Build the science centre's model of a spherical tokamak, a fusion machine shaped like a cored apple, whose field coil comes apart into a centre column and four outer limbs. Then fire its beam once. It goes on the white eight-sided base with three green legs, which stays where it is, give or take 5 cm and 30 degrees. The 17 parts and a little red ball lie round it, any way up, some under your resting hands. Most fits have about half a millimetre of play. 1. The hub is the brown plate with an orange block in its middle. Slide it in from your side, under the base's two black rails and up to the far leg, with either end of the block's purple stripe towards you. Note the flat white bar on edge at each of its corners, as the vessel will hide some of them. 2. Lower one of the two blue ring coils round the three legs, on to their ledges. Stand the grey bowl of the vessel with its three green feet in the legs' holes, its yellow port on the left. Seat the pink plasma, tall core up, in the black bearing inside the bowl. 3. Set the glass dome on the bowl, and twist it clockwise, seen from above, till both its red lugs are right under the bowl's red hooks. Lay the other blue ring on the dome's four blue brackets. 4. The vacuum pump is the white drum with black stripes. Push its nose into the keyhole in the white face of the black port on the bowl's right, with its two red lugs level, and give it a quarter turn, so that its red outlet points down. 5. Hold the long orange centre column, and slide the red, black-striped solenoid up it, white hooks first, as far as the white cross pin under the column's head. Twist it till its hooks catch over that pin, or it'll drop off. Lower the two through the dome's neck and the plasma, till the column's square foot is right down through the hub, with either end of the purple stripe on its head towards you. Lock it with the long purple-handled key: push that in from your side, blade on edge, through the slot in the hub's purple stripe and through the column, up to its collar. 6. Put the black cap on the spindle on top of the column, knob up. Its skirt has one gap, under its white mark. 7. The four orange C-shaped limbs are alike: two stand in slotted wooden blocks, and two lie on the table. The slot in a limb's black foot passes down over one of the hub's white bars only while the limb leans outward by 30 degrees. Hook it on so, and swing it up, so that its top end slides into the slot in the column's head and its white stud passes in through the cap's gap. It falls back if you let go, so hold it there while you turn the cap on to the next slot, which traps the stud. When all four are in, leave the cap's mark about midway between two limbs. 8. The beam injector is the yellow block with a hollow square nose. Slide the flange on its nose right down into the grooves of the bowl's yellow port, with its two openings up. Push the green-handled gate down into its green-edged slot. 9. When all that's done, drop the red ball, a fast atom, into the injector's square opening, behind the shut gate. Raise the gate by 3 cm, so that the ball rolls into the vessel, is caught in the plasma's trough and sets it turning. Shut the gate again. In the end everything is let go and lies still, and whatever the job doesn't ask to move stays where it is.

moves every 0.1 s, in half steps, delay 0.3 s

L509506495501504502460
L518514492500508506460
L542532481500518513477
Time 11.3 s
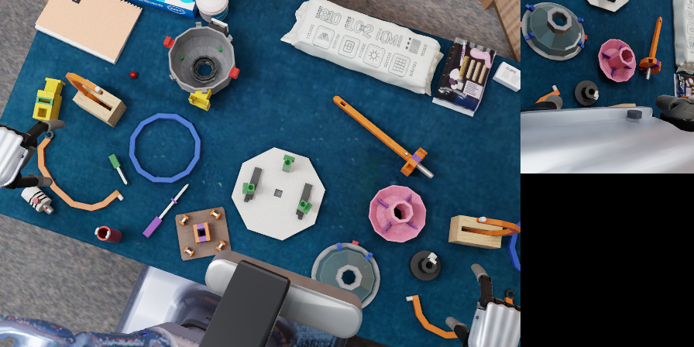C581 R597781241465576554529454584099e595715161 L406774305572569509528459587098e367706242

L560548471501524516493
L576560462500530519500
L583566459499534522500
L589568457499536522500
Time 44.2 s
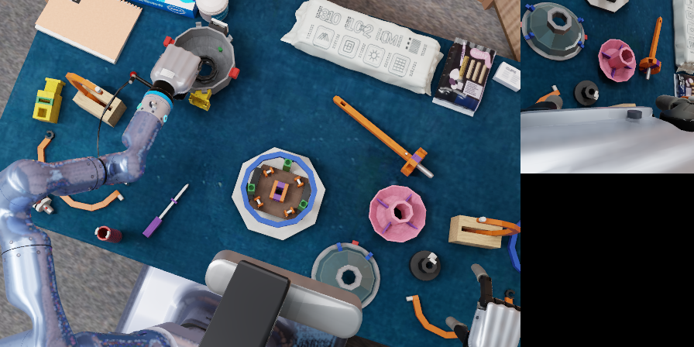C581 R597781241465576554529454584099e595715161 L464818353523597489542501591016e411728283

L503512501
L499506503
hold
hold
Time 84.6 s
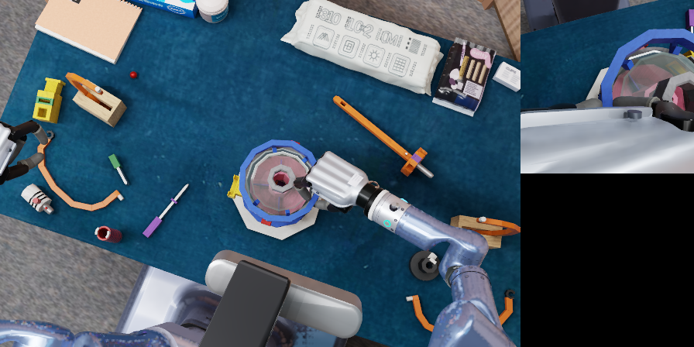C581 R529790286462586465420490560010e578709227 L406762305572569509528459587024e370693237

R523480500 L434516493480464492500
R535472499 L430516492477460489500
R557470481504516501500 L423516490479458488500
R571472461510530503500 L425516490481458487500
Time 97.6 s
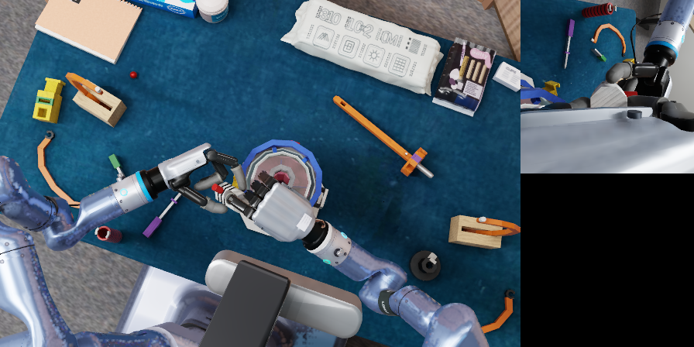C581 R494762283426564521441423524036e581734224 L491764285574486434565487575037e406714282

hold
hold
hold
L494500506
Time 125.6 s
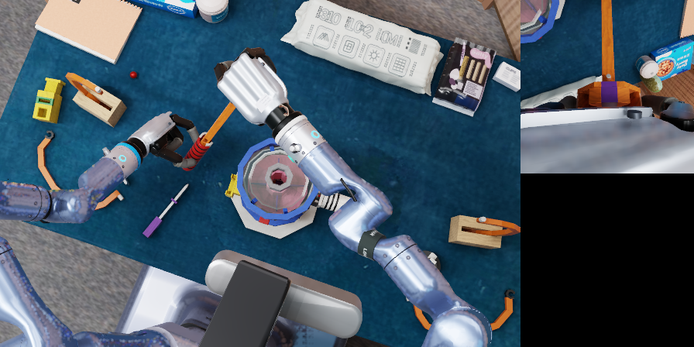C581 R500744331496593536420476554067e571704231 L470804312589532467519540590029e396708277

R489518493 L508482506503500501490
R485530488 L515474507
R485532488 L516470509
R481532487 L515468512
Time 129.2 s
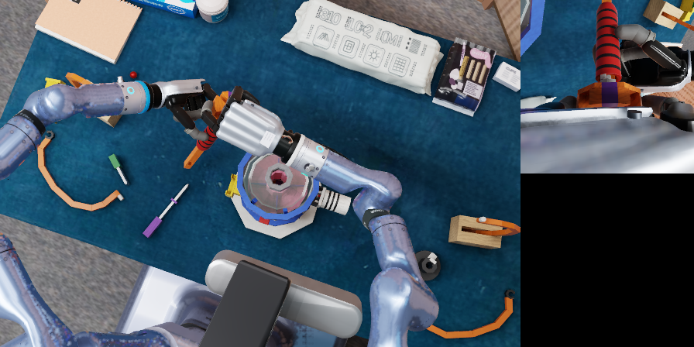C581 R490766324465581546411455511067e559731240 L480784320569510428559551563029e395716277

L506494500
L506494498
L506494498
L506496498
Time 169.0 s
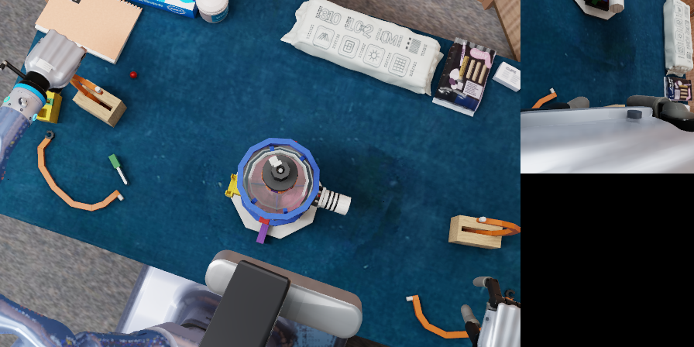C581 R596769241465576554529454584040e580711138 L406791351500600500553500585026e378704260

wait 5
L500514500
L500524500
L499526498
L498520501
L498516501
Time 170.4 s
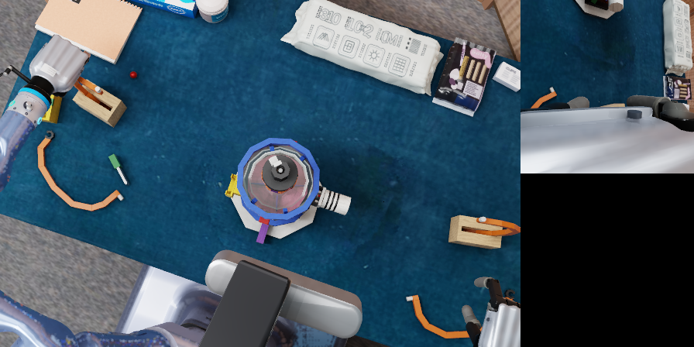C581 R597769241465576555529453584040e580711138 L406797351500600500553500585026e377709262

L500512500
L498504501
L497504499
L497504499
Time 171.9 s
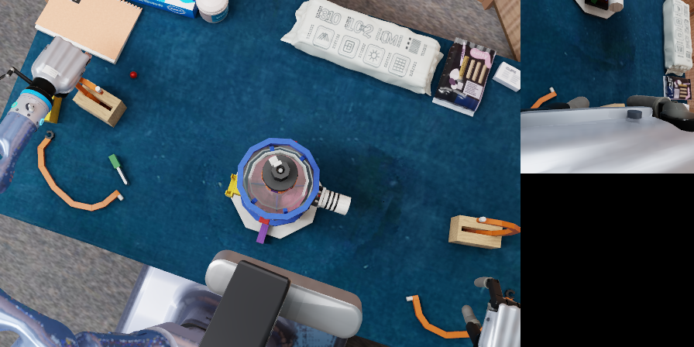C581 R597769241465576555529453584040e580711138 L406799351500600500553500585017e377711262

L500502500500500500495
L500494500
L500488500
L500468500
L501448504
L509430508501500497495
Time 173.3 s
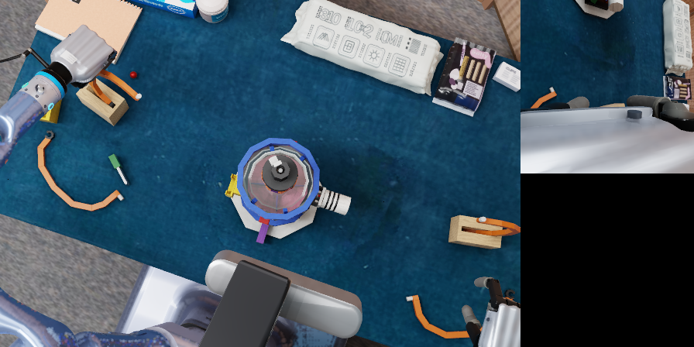C581 R597769241465576555529453584041e580711138 L428788349512598484567504575010e384702266

L624502504487528479494
L625500506489530480493
L626500504487530481493
L604502503490524484493
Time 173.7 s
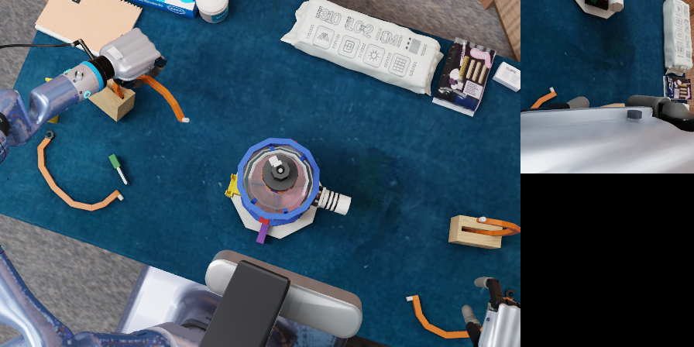C581 R597769241465576555529453584041e580711138 L448793348518594469578506563011e396706276

L584500505495520487493
L551498506499510492492
L528496503503506497492
L514492504
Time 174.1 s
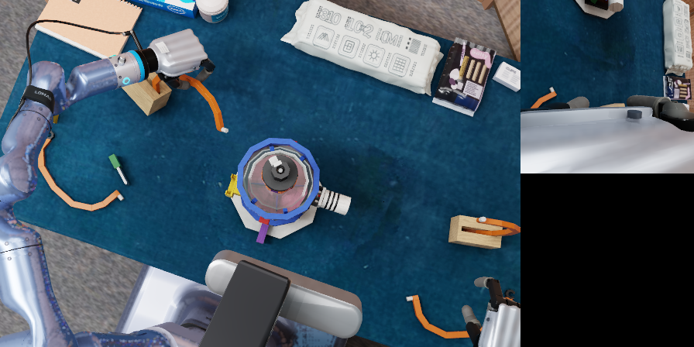C581 R597769241465576555529453584041e580711138 L470796347522587456588502548012e410718284

L511490501
L508490499
L508490499
L507490502
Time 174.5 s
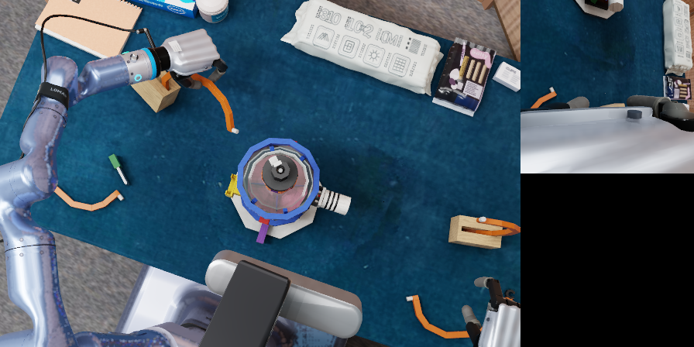C581 R597769241465576555529453584041e580711138 L475797348522587455589501546013e415723285

L507490502
L506490500
L506492500
L505492502
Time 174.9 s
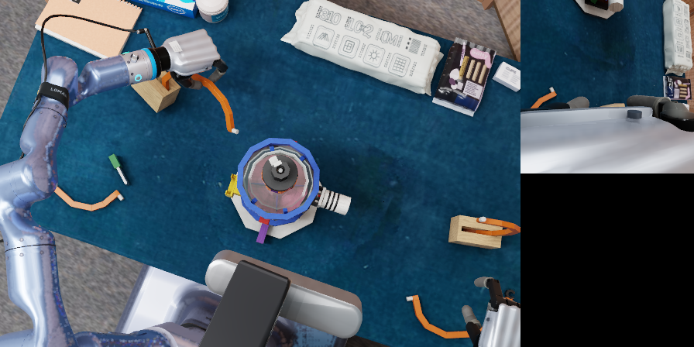C581 R597769241465576555529453584041e580711138 L475797348522587455589501545013e415723285

L505494502
L503496501
hold
hold
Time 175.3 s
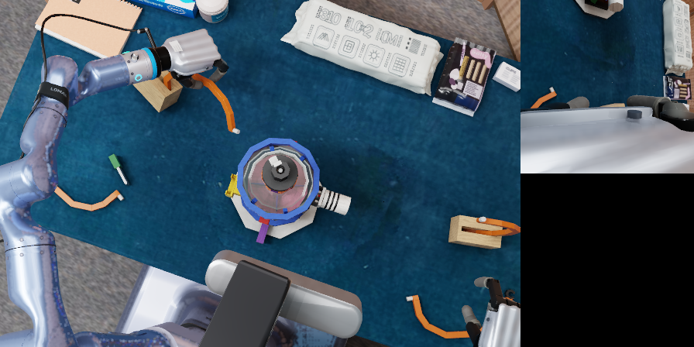C581 R597769241465576555529453584041e580711138 L475796348522586455589500545013e415723285

hold
hold
hold
hold
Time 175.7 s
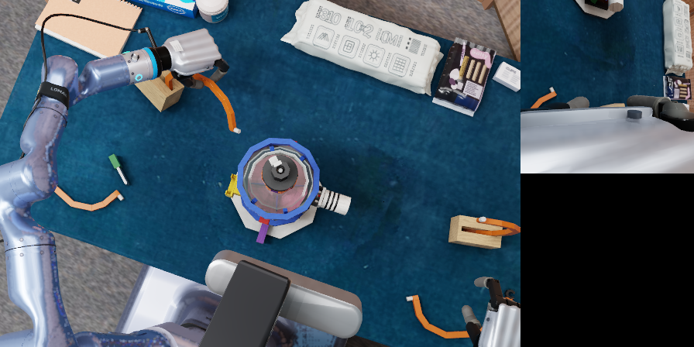C581 R597769241465576555529453584041e580711138 L476796348523587455589500545013e415723285

hold
hold
hold
hold
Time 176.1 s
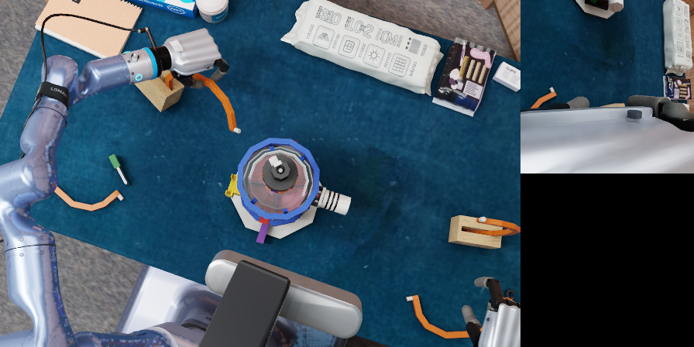C581 R597769241465576555529453584041e580711138 L476796348523586455589500545013e415723285

hold
hold
hold
hold
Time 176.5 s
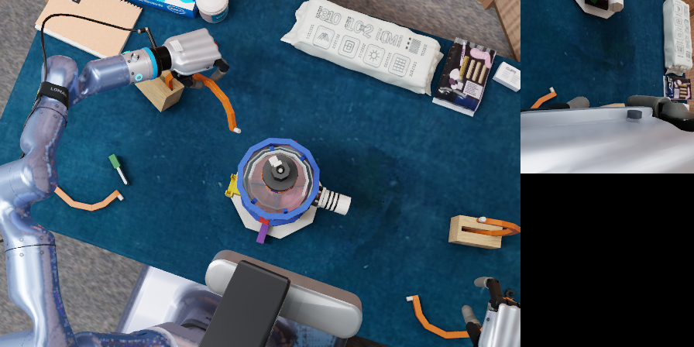C581 R597769241465576555529453584041e580711138 L476796348523586455589500545013e415723285

hold
hold
hold
hold
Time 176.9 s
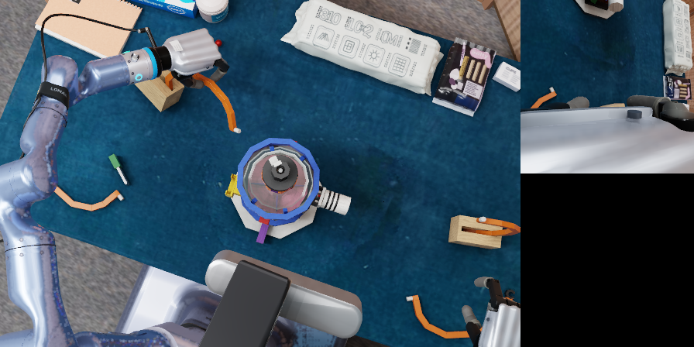C581 R597769241465576555529453584041e580711138 L476796348523586455589500545013e415723285

hold
hold
hold
hold
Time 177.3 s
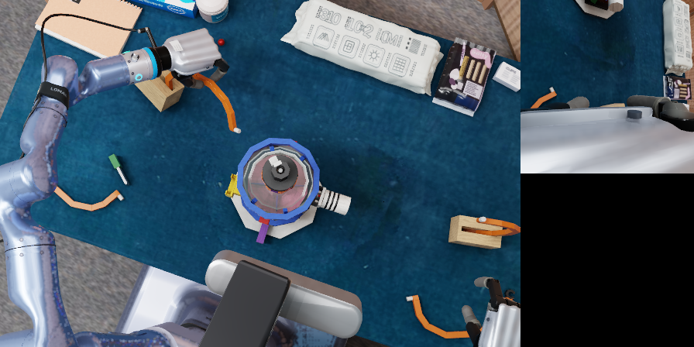C581 R597769241465576555529453584041e580711138 L476796348523586455589500545013e415723285

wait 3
R489498506501496502482 L502490493504502499492
R479494512503494503482 L503482484508506499492
R455486528506486504492 L511458463515516495492
R434480543510480505500 L516440442521526493492
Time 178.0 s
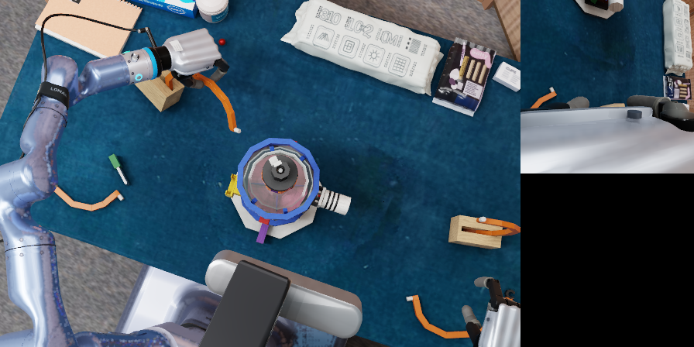C581 R597768241465576555529453584039e580712138 L475796347522587456590500545013e414722284

R415474554513474506500 L521422425524532490492
R406472559512472511500 L525414413527536491492
R401470563514470510500 L522414410529538492493
R402472561514470510500 L520418409529538492493
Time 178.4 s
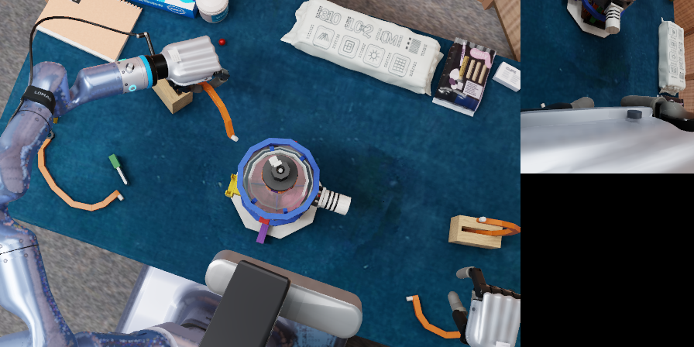C581 R587765248457572554522450584028e582714140 L477785341519593467595491531012e407712282

R402472561514470510500 L518418411529538492493
R402470561513470508500 L517416414531538492493
R402470561513470508500 L518416416531538492493
R402470561514472510500 L516416416532538493493
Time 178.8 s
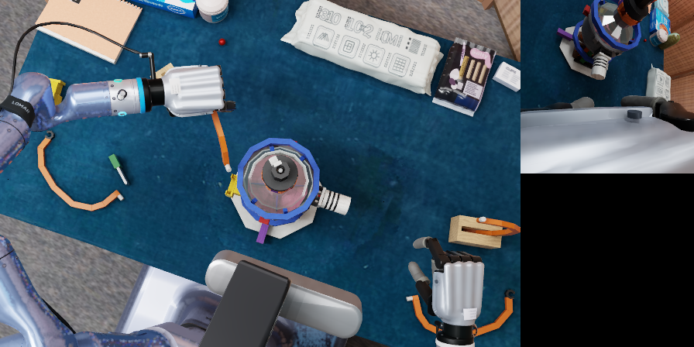C581 R568759260441563551508442581028e588721148 L481766324518597485598482502012e400699276

R404472560514472510500 L515424425530534494493
R404472560511470509500 L515434432525530494493
R404472560513470508500 L509458453516520497493
R404470560513472508500 L505476471510514499493
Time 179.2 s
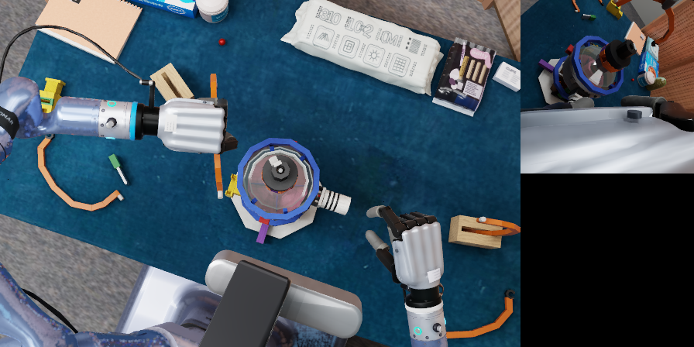C581 R548753273427554543496434575028e594732162 L485748308523597503593479471012e397689269

R404470560513472508500 L500494487504506501493
R404470560514472510500 L499500496
R404470558515472507500 L498504501
R401468557515470507500 L498506501
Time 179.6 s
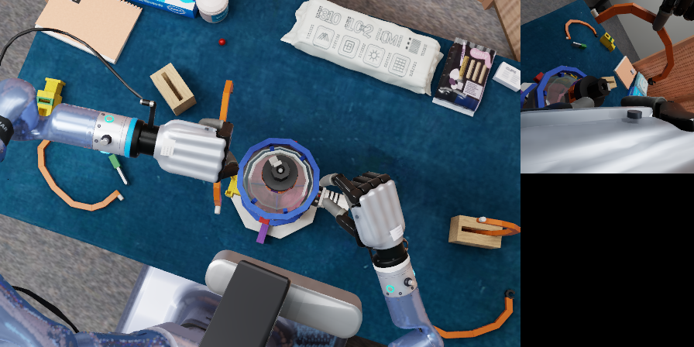C581 R528747286416545532486427567028e595740183 L487739300527596511588480457012e396684266

R412472551515474506500 L498506501
R421476546513478506500 L498506501
R445484531508484504500 L498504501
R463490517506490500500 L498504501
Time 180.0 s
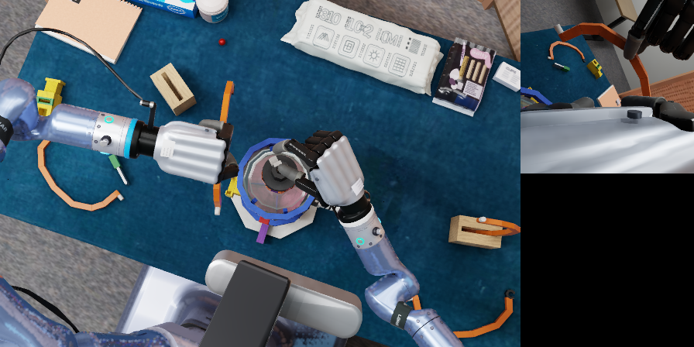C581 R509741298408536518479420556028e588744207 L487739299527596511588480457012e396684265

R485496507
R492500501
hold
hold
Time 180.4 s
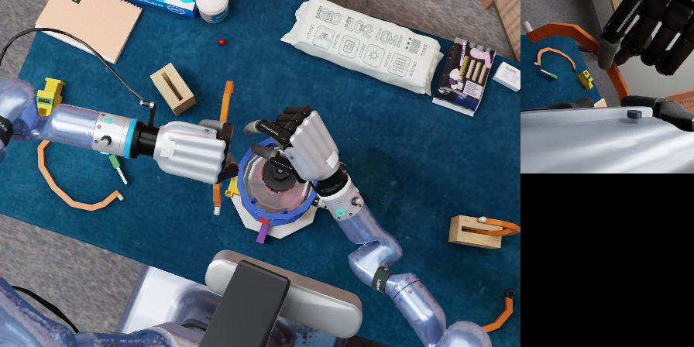C581 R500738304406533511476416549028e581745219 L487739299526596511588481456012e396684265

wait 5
R510504492499502511500 L514508480489496499493
R518508485498504520500 L526512464480492498493
R523512486496506520500 L528514457480494498493
R515506493498504511500 L517506475489496498493
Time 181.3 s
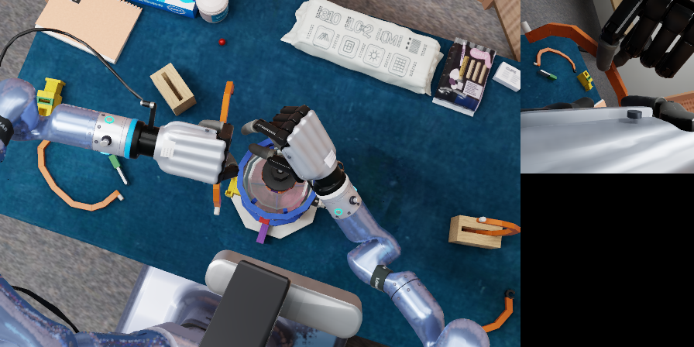C581 R499738304406532510477416549028e580745219 L487739299526596510588480457012e396684265

R508512493499502509500 L516502478490498497493
R508520493499502509500 L518500477489496498493
R509526495498502507500 L517500475489498498493
R509518497500502506500 L514500480493498498493
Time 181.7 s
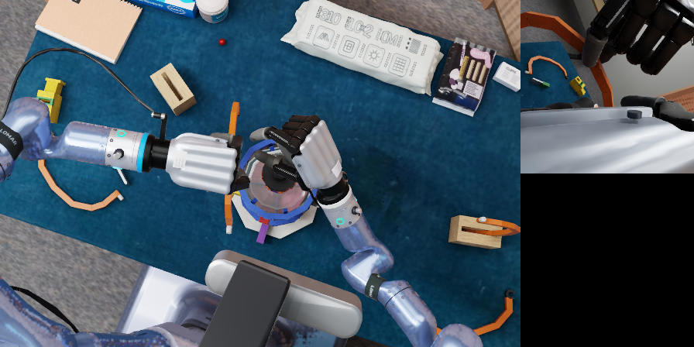C581 R502740302403522512487415551028e579751217 L491742293527596500590475464012e396684265

R508514497499502504500 L514498485495498498493
R507512496499502504500 L512498485495498498493
R507514496 L511498488495498498493
R508514497499502504500 L512498485493500498493
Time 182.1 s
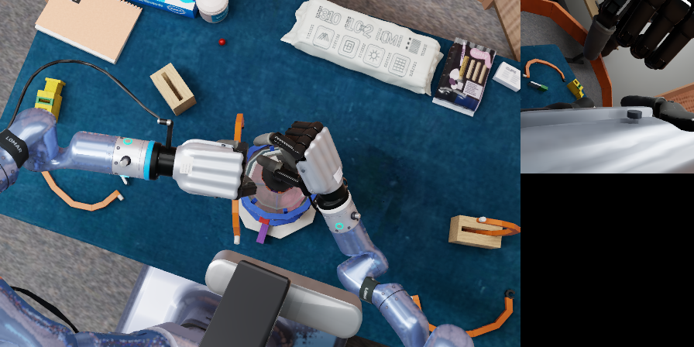C581 R503744301402517513492414551028e577755216 L493743290528596495591472469012e396684265

R508512497 L512498485495500498493
R504508499 L509496490
R503502501 L504496492
L503494497
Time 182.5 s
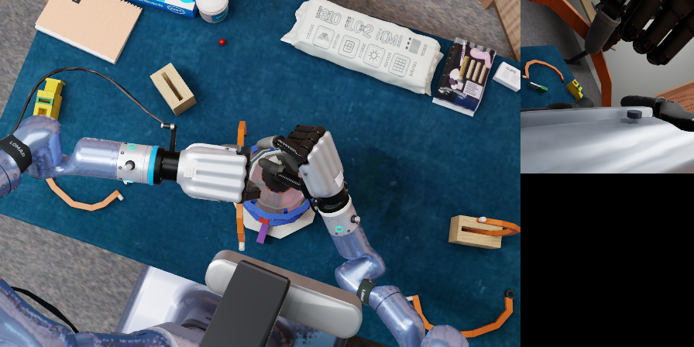C581 R504746300402514514495414552028e576757215 L495744288529595491591470472012e396684265

L503494497
L505494496
L505494496
L503496497
L502496499
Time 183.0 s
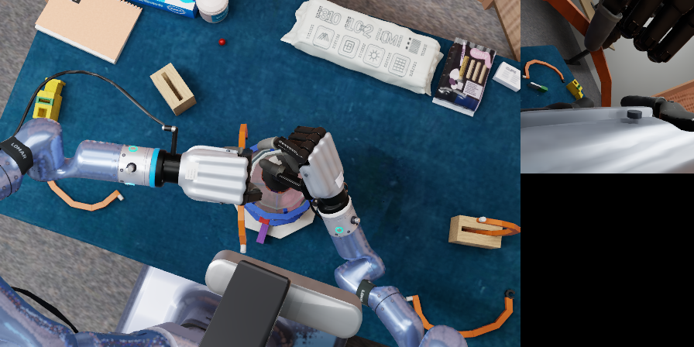C581 R505747300402514514495414552028e576758215 L495744287529595491591470472012e395684265

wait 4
R486504503
R476506504
R472504503
R480502503
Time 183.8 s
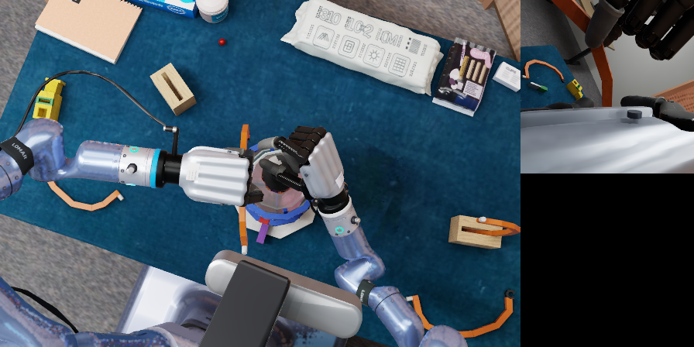C581 R504747300402514514496414552028e575758215 L496744287529595491591469471012e396684265

R484502501
R484502503
R484502503
R488502502
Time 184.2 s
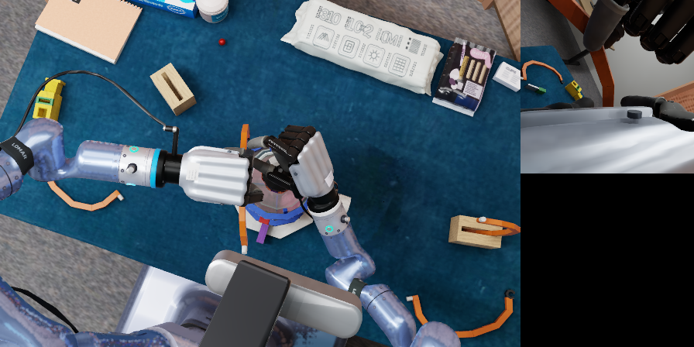C581 R500748300402514514496414552028e573759216 L496743287529595491591469471012e396684265

R488502502
R486502503
R486502503
R492500501
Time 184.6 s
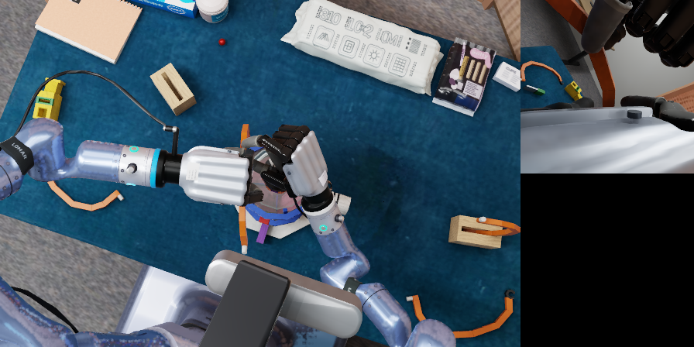C581 R498748301402514514496414552028e572760217 L496743287529595491591469471012e396684265

hold
hold
hold
R497500499499500503474
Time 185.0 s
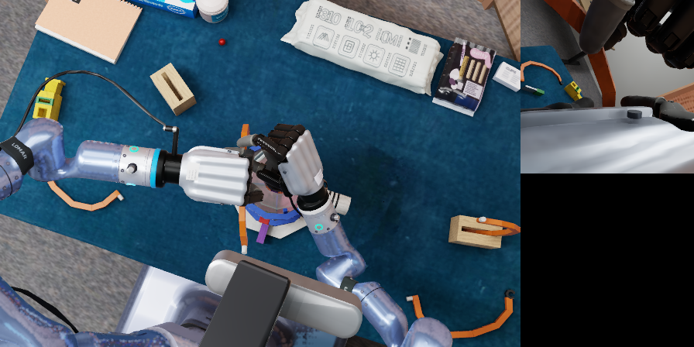C581 R496748301402514514496414552028e570760218 L496743287529595491591469471012e396684265

R497500499498500501474
R499500498500500500492
R499500498500500500492
R499500498500500500492
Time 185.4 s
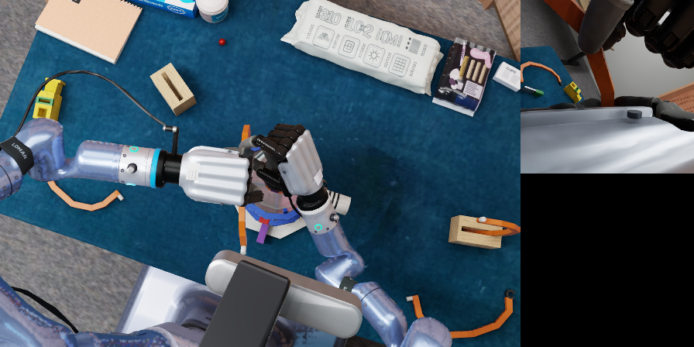C581 R496748301402513515496415552012e570761218 L496743287529595490591469471012e396684265

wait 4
L500502500500500500523
L500502500500500500523
L498500501498500501513
R503500503 L498502501498500501505
R503500503
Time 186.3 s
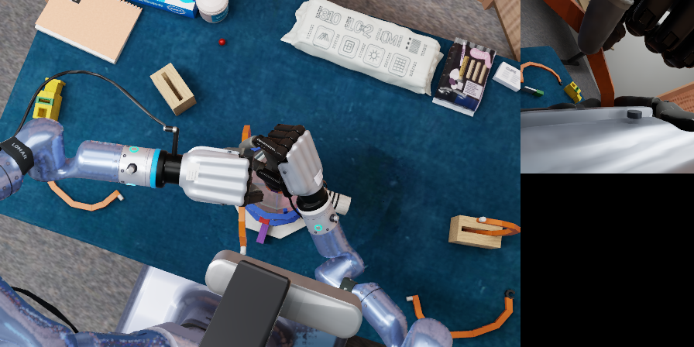C581 R496748301402513514496415552012e571761217 L496743287530595491591469471022e396684265

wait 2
L494484500
L491468503
L487458506
L487458506
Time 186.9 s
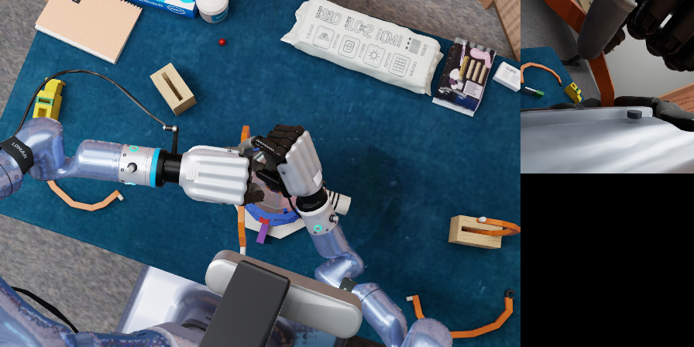C581 R496748301402513514496415552012e571761217 L496743287529595490591469472023e396684265

L495474504
L501490502
hold
hold
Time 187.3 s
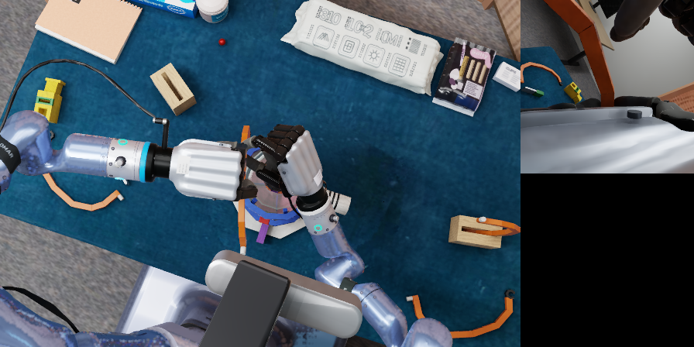C581 R496748301402513514496415552012e571761217 L493736288529595489591469472023e395680261

R500500513496500499492 L501492516506496500496
R500500523489502498492 L500488532513492500500
R500500549477506495492 L497480571525484500500
R499500566466508495492 L496472601534478501500
R500504576460508495492 L494474620539472502500
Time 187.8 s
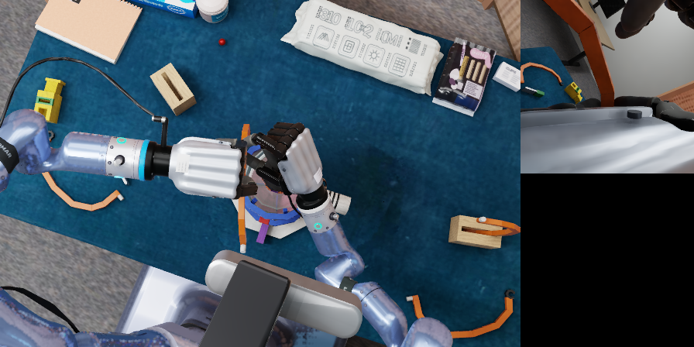C581 R496748303402514515496416555012e571760218 L493735290529595493591470472023e395679260

R497508577461508496492 L495482622541472503500
R497518579461508496492 L497518609537474502500
R495526578459506497492 L497548596532476500500
R499532577458508495492 L495556561515484501500
